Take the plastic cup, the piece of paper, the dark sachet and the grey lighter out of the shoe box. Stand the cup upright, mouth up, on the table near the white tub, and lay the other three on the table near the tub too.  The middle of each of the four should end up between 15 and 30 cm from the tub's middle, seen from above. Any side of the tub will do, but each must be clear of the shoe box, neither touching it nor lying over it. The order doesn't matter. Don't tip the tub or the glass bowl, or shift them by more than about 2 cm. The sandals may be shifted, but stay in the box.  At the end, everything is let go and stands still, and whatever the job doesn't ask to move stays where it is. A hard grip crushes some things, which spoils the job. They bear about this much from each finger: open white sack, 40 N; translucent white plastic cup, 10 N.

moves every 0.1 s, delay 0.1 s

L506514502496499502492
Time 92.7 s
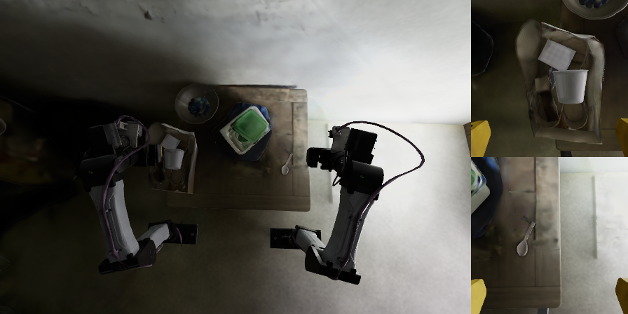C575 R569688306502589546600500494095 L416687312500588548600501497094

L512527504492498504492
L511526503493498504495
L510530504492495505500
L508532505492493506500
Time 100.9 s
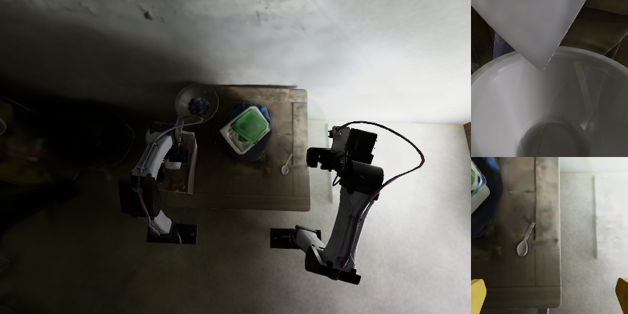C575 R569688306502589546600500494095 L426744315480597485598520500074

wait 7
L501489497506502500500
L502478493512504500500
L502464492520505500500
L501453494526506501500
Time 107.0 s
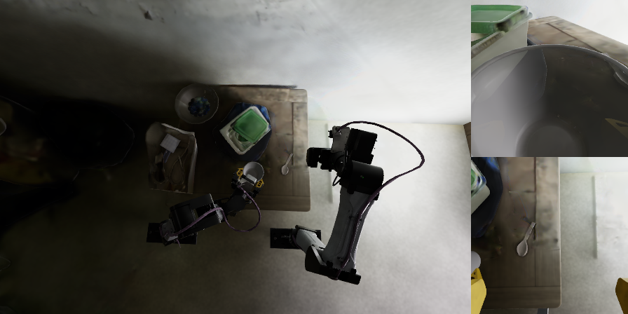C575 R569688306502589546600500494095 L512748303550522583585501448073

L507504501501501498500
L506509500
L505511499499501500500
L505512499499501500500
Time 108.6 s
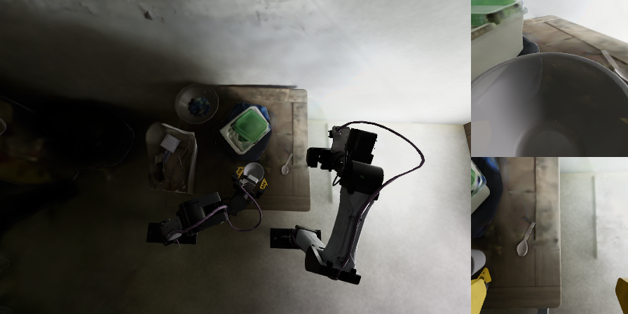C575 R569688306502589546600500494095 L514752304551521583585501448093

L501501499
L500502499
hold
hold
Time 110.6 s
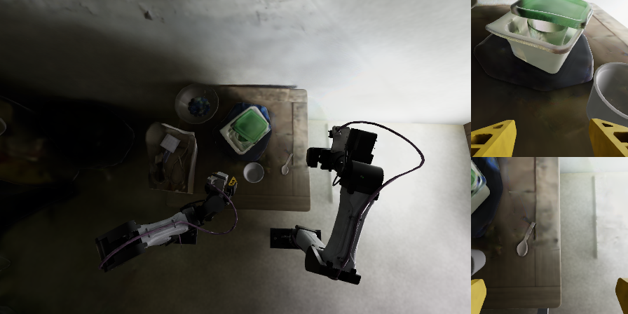C575 R569688306502589546600500494095 L483737299537541583593487465055

L455503502480491507500
L457503501481492506500
L456502499481492506500
L455501498479493505500
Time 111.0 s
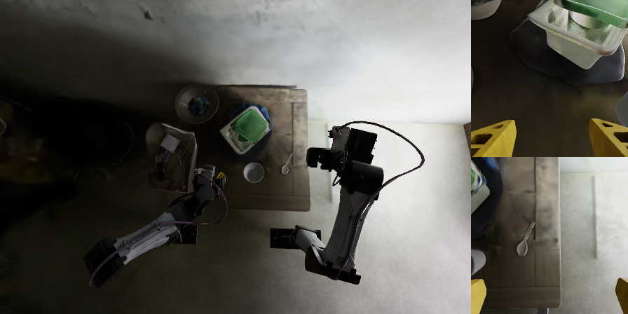C575 R569688306502589546600500494095 L470734302527555579596485477055

L459500497481493504500
L459498497481493504500
L459499495481494504500
L461499496483495504500
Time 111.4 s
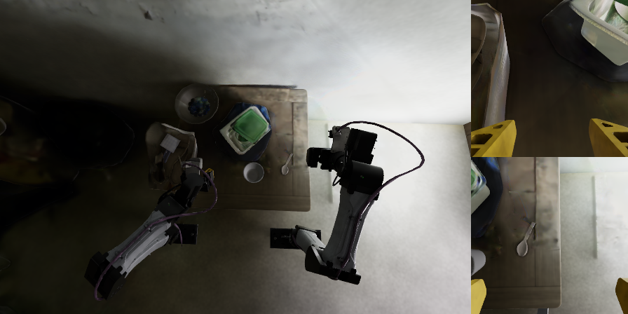C575 R569688306502589546600500494095 L458733305518568571598484491055

L461500496482495503500
L461503495481496503500
L464503495483496503500
L464502495483496502500
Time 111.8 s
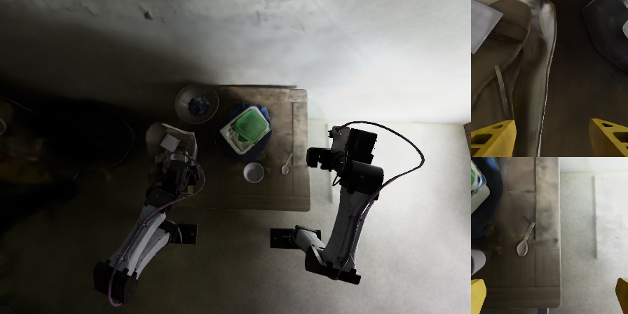C575 R569688306502589546600500494095 L444732307509579561599485505055

L463502495482496502500
L464502496484496502500
L464502496484496502500
L466502495484496502500
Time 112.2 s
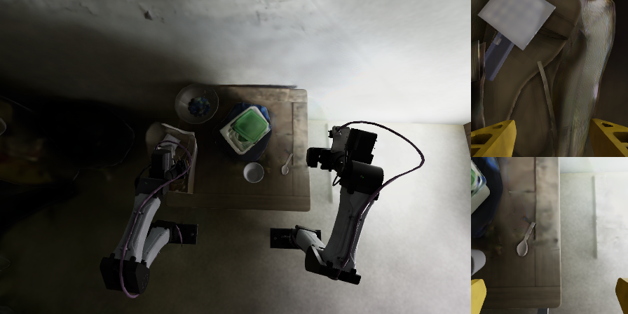C575 R569688306502589546600500494095 L432733309503588548598488516055

L466501496485496501500
L477500494489498501500
L482500492490499501500
L484499492491499501500
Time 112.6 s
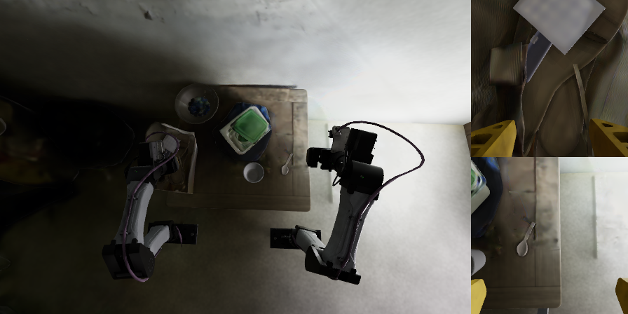C575 R569688306502589546600500494095 L422734310500593537597491523055

L482498494491497501500
L483498494492497501500
L486498493493498501500
L487498492494498501500
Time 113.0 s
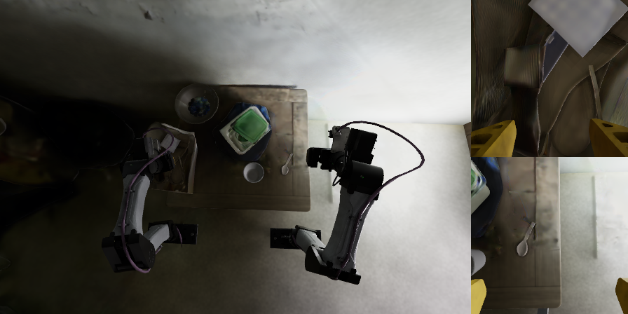C575 R569688306502589546600500494095 L418735311498595531596493526055

L488497492494498500500
L488497493494498500500
L488497493494498501500
L491497493495499501500
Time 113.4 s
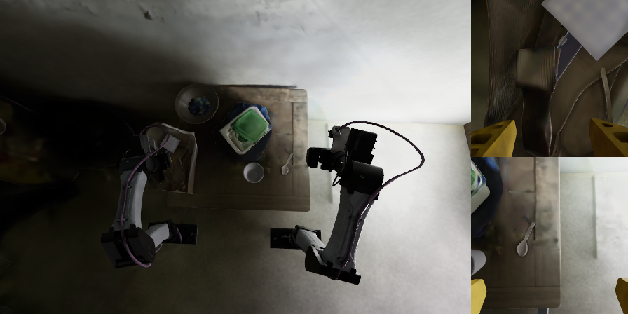C575 R569688306502589546600500494095 L415735312498596527596494528055

L494497491496499500500
L496496491496500500500
L497496492497500500500
L497496492
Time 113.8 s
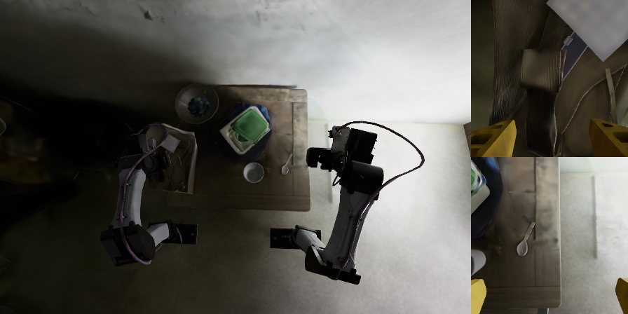C575 R569688306502589546600500494095 L414735311498597525596495529055

L497497492
L497497493
L498497496
L499497498
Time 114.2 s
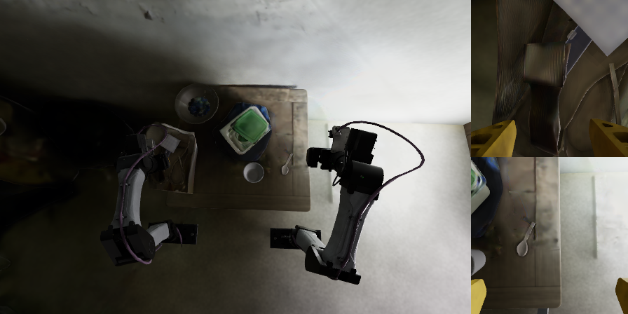C575 R569688306502589546600500494095 L413735310498597523596495529055

L500498499
hold
hold
hold
hold
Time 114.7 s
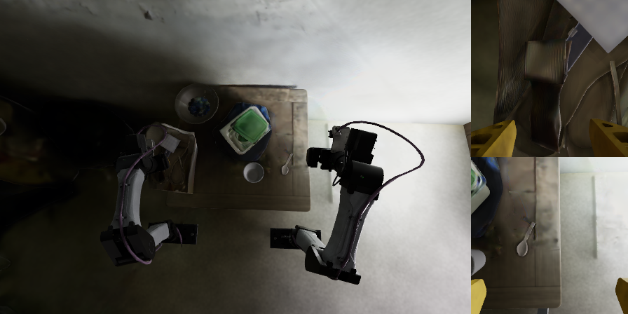C575 R569688306502589546600500494095 L413735309498597523596495529055

hold
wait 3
L501511502495501499500
L502520505491502499500
L502528506487502498500
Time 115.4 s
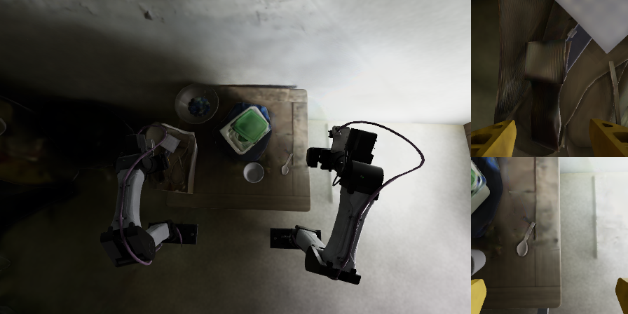C575 R569688306502589546600500494095 L413735310498598522596496529055

L502529506487502498500
L502524505489502499500
L502516504493502499500
L502513504494502500500
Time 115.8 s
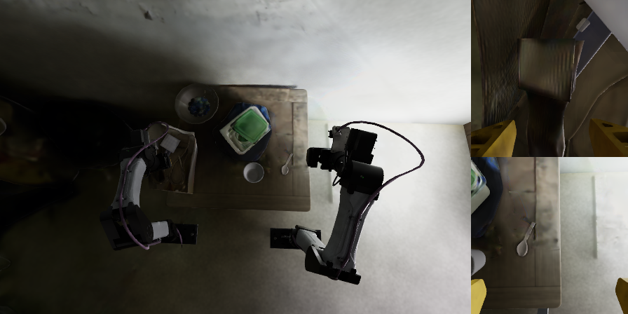C575 R569688306502589546600500494095 L413743310500600509596497529055

L502512504495502500500
L502513504494502500500
L502513503494502500500
L502513502494502500500
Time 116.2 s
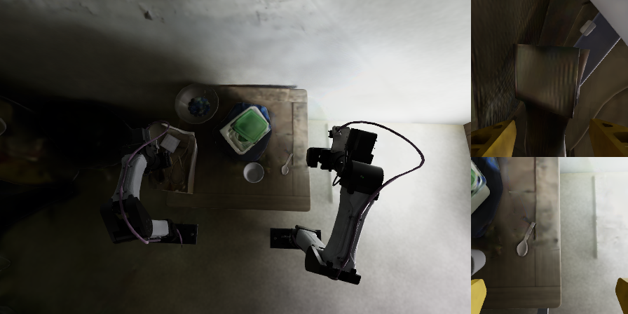C575 R569688306502589546600500494095 L413746311501600506596497529055

L503513501494502500500
L503512502495502500500
L503509502496502500500
L502506502497502500500
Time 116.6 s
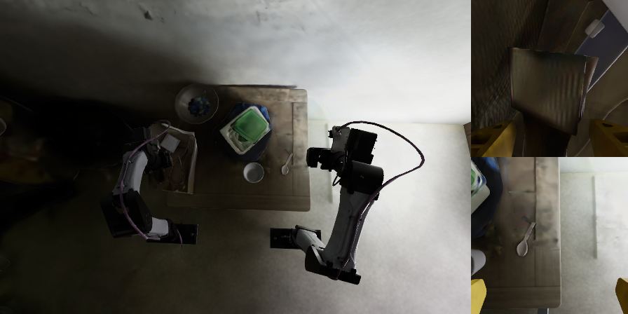C575 R569688306502589546600500494095 L413749311502600502596498529055

L502504502
L503505501
L503505501
L503505500
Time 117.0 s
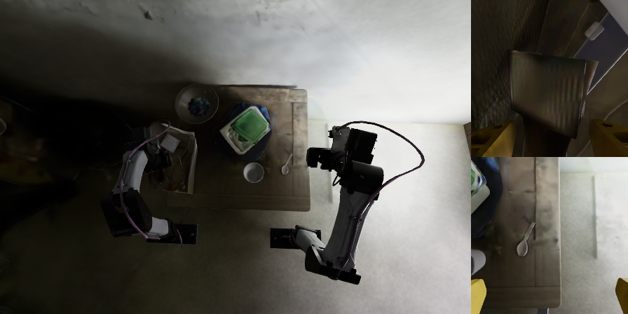C575 R569688306502589546600500494095 L413749312502600502596498529055

L502505500
L502503500
L501501499
hold
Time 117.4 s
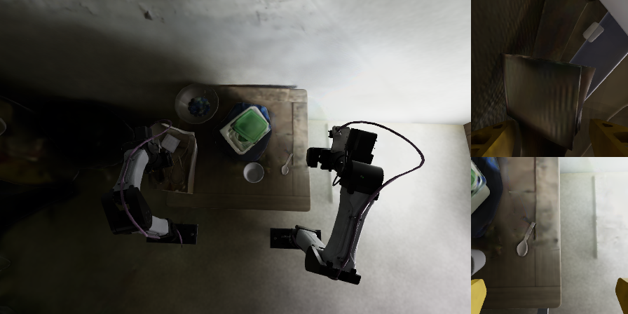C575 R569688306502589546600500494095 L413750312502600500596498528055

hold
hold
L501500499500500500495
L501500499500500500495
L501500499500500500490
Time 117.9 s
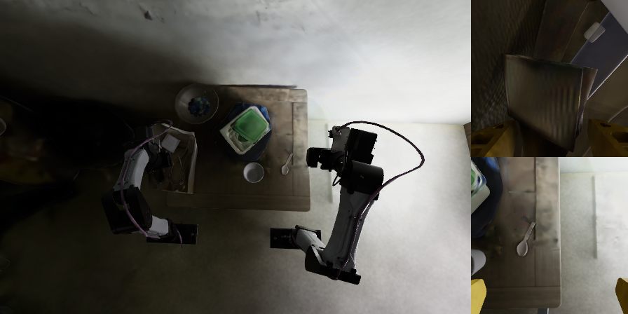C575 R569688306502589546600500494095 L413750312501600500596499527051

L501500500500500499490
L502500500500499499490
L503500500500500498490
L503500500500500498490
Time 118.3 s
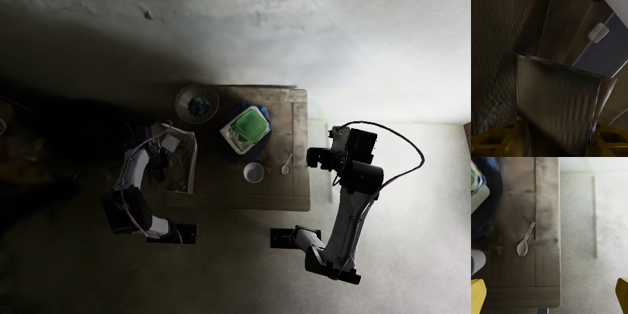C575 R569688306502589546600500494095 L412750312500600500596500527038

L503500500500500498490
L503501499500499498490
L503501499500500498490
L503501499500500498490
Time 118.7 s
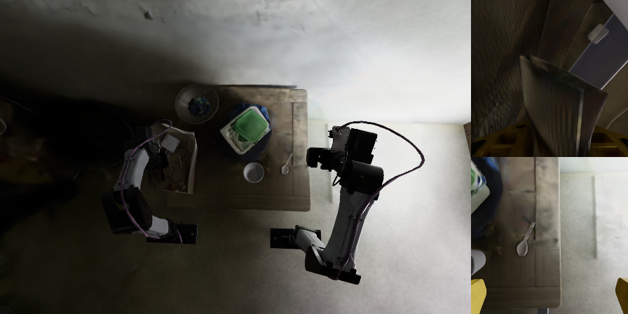C575 R569688306502589546600500494095 L412750312500600500596500527024

L502501499500500498490
L499501499499499501491
L499501499499499501492
L499501499499500501493
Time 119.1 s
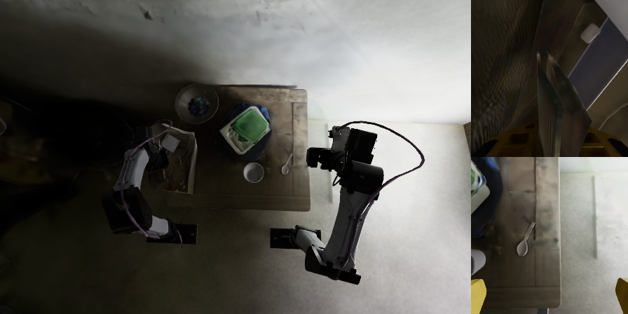C575 R569688306502589546600500494095 L413750312502600500596498527013

L499501499499500501494
L498501499499500501495
L498501499499500501495
L497490498504499502488
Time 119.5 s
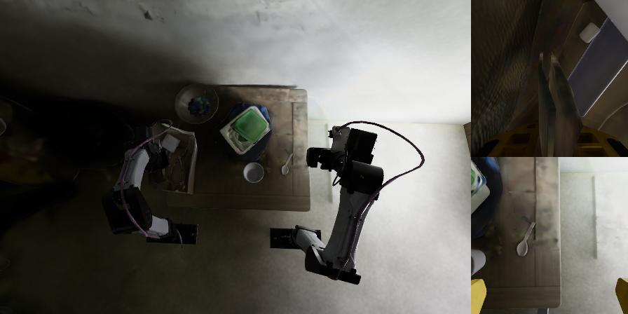C575 R569688306502589546600500494095 L413750312502600500596498527012

L496480498508499502490
L496466498514499503490
L495454499519499504490
L495453499520499505490
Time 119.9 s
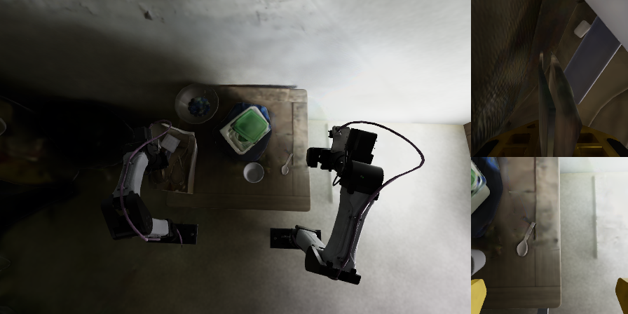C575 R569688306502589546600500494095 L414745312501600507596497527012

L495458499518499505490
L495475498511499504490
L495488499506499503490
L495495499503499502490
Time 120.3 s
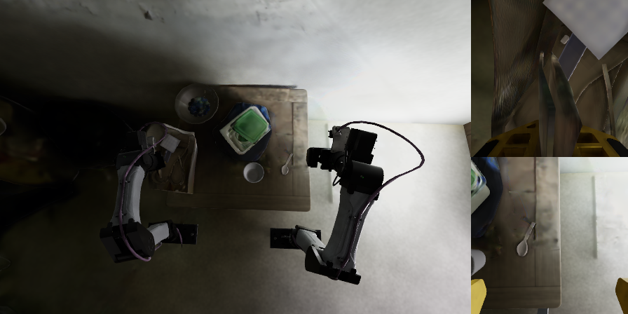C575 R569688306502589546600500494095 L414734312499597523596495526012

L495497500503499502490
L495496500503499502490
L495496500503499502490
L495495501503499502490
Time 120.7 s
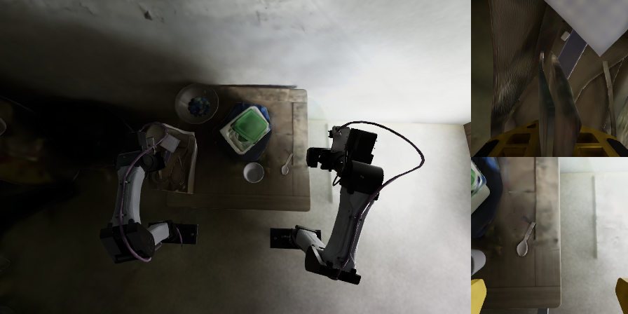C575 R569688306502589546600500494095 L414734311499598522596495526012

L495495502503499502490
L496496503502499502490
L496498503
L497499502
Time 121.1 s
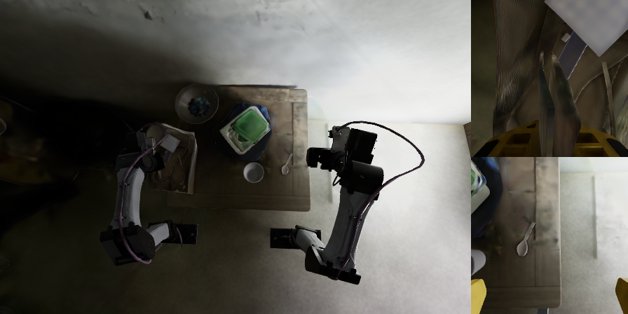C575 R569688306502589546600500494095 L414733311498597524596495527012

L497499502
L498499501
hold
hold
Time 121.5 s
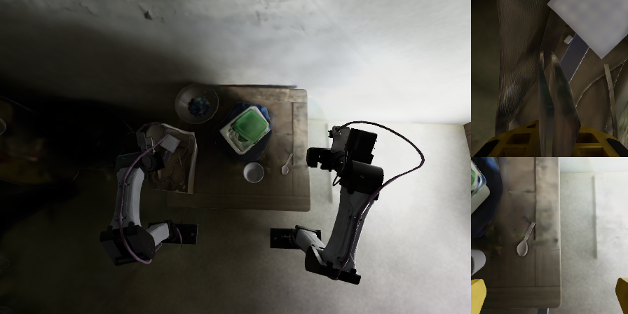C575 R569688306502589546600500494095 L413733311497597524596496527012

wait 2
L515499498501501496490
L530500495501502492490
L535500493500503490490
L543502490499503488490
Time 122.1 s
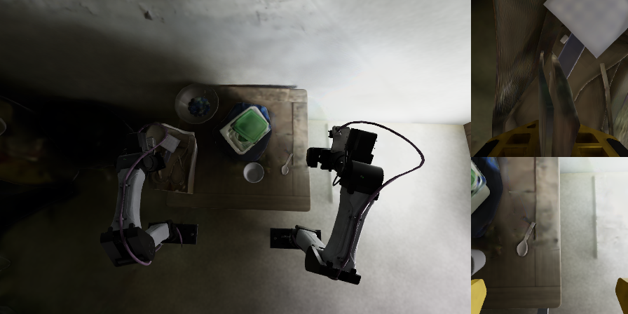C575 R569688306502589546600500494095 L416732311499597525596494526012

L546503488498502486490
L552505484497502484490
L540504487498501486490
L540504487498500486490
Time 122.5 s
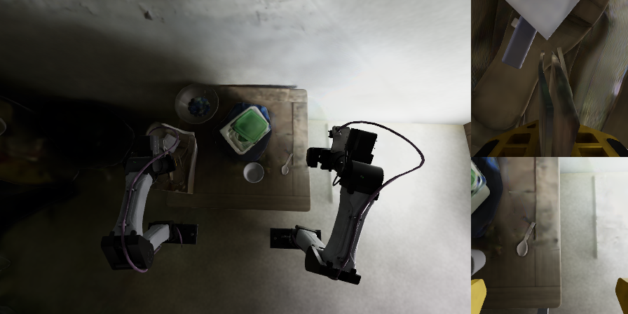C575 R569688306502589546600500494095 L428732309510596526596484522012

L542505488498500485490
L550507487498502484490
L540505490498501487490
L539506491498500486490
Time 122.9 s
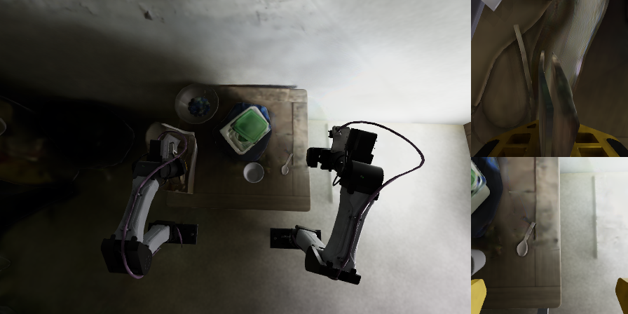C575 R569688306502589546600500494095 L440734305521595525594474520012

L542507491499500485490
L549510488499502484490
L539507491499501487490
L538506494499501486490
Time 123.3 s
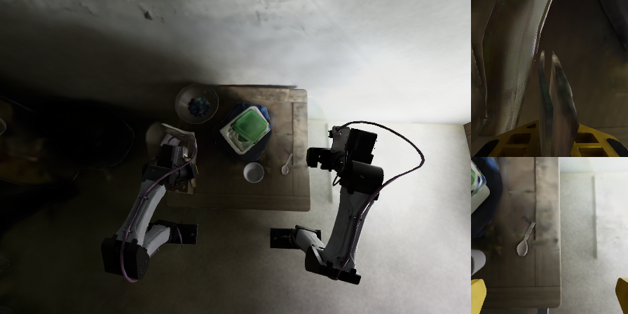C575 R569688306502589546600500494095 L451737302531592523592464518012

L541508494500500485490
L548511490499502484490
L539508491499502486490
L539505494500501486490
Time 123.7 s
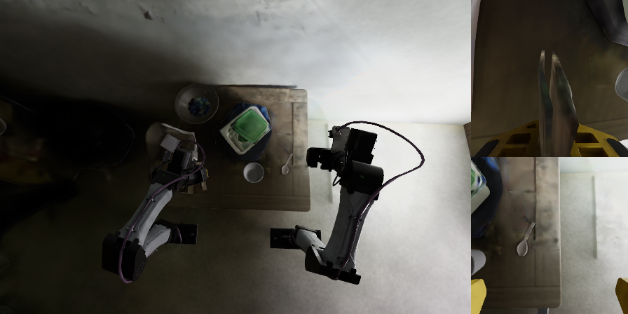C575 R569688306502589546600500494095 L462740299541588522588455517012

L542506495500501485490
L549510490499502484490
L538508493498501486490
L538509494498501486490
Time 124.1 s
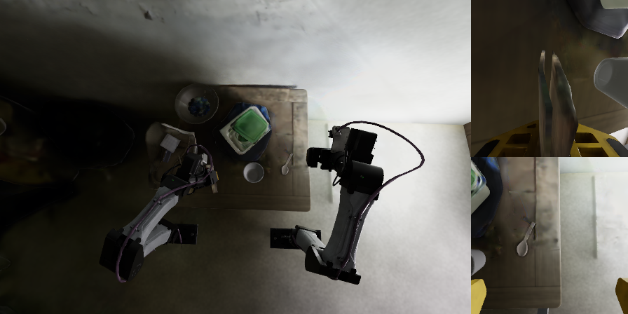C575 R569688306502589546600500494095 L473743297551583522582445515012

L542509494499501485490
L548512490499503485490
L539508492498502487490
L533509496498501489490
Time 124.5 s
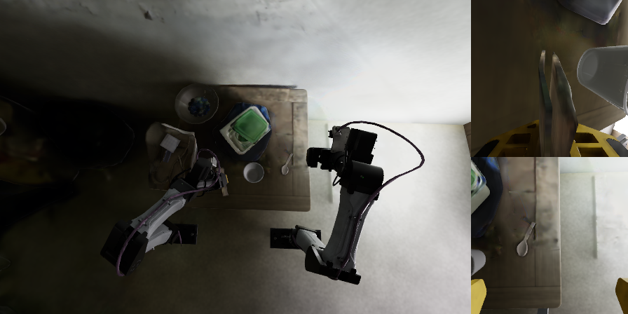C575 R569688306502589546600500494095 L483747294560577520576437514012

L528509498498501490490
L526514494497502492490
L522514492497502494490
L516512494497502496490
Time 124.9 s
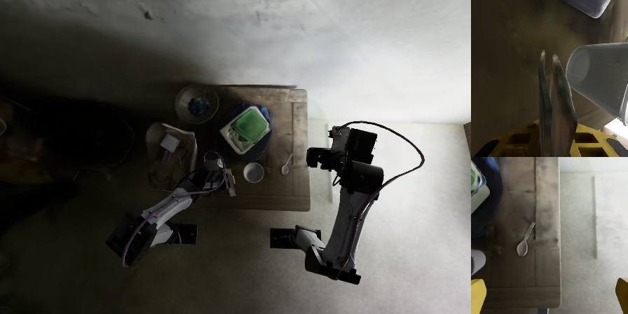C575 R569688306502589546600500494095 L490750294565573520572432515012

L512511495497501498490
L508512495496501500490
L506513494496502501490
L505513495496502502490
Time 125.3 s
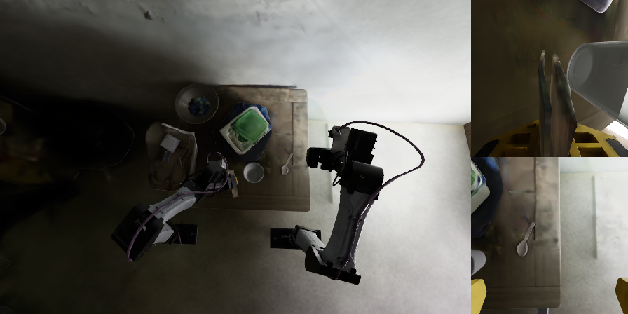C575 R569688306502589546600500494095 L493753294566573518572432516012

L506512496496502502490
L506509496497502501490
L507505497
L507504498
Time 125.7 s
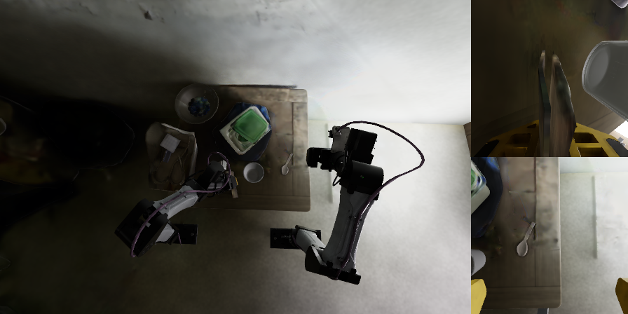C575 R569688306502589546600500494095 L492756293564576516573435518012

L507503498499501500517
L507503498499501500517
L507501498499501499514
L506501498
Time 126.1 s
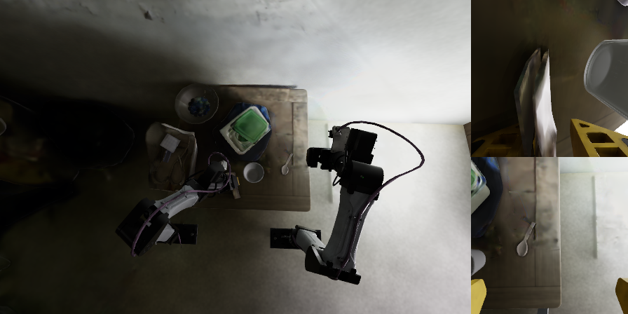C575 R569688306502589546600500494095 L493757293563576515574435519027

L506501498
L506501498
L505501499
L504500499
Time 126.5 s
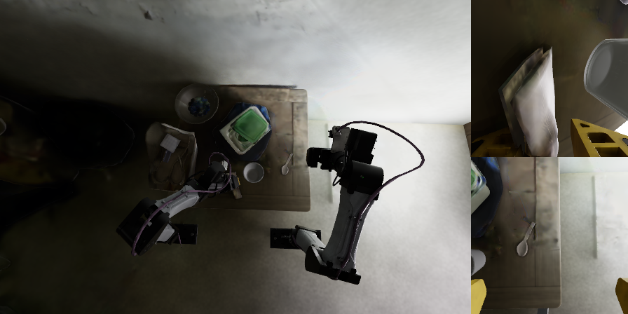C575 R569688306502589546600500494095 L493757293563576515574435519027

L502499500
hold
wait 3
L492488498504500496500
L483476498507500491500
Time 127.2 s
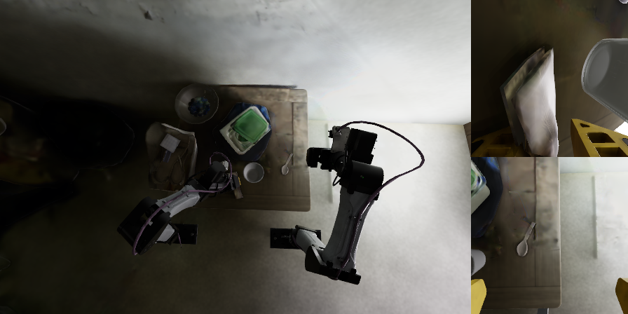C575 R569688306502589546600500494095 L494757293564575515573434519027

L474463497511500486500
L468455499514500483500
L465454505508495493500
L463457510500491502500
